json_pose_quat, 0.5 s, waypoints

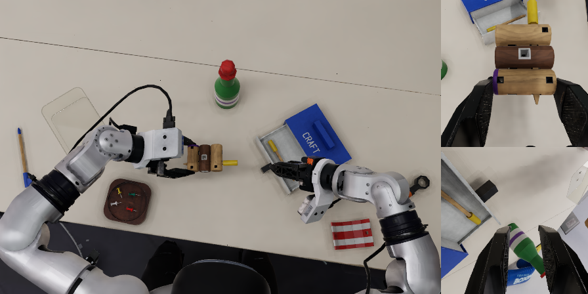R 289 -82 103, 20 73 -66, -32 68 66, 25. L 276 92 135, 11 -78 -62, -99 -14 -1, 50. Camera 88 7 970, 25 3 -97, 14 -99 0
{"right": {"position": [0.289, -0.082, 0.103], "rotation": [0.157, -0.109, 0.904, 0.383], "gripper": 0.025}, "left": {"position": [0.276, 0.092, 0.135], "rotation": [0.284, 0.678, -0.592, 0.331], "gripper": 0.050}}

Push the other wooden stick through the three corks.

{"right": {"position": [0.323, -0.102, 0.066], "rotation": [0.109, -0.286, 0.944, 0.122], "gripper": 0.030}, "left": {"gripper": 0.009}}
